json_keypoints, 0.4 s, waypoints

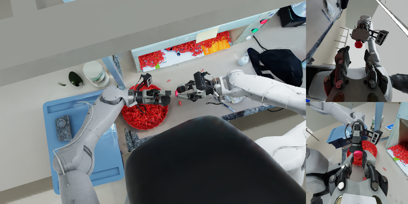R 323 -161 222, 27 94 -19, 92 -31 -23, 25. L 329 -116 216, -36 -93 4, 30 -7 95, 41. Camera 192 16 1040, 17 -7 -98, -39 -92 0
{"right": {"points": [290.7, -274.1, 245.2, 302.3, -153.9, 227.2, 343.5, -167.8, 216.6]}, "left": {"points": [372.2, -4.1, 211.5, 338.5, -118.3, 245.3, 320.1, -113.8, 187.3]}}

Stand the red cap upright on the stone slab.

{"right": {"points": [290.5, -274.1, 244.9, 305.0, -154.8, 226.4, 340.6, -166.8, 217.3]}, "left": {"points": [359.7, -35.9, 218.2, 328.1, -151.0, 250.9, 311.2, -147.0, 193.7]}}
